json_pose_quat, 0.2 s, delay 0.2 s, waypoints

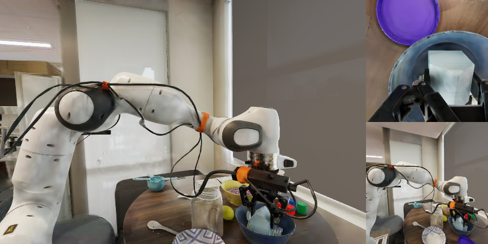R 605 -197 68, -1 -1 -100, -39 92 -1, 52. Camera 160 -561 407, 44 89 -6, 90 -45 -2
{"arm": {"position": [0.605, -0.197, 0.068], "rotation": [0.004, 0.200, -0.980, 0.006], "gripper": 0.052}}

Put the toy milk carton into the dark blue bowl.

{"arm": {"position": [0.601, -0.192, 0.055], "rotation": [0.001, 0.199, -0.980, 0.001], "gripper": 0.012}}
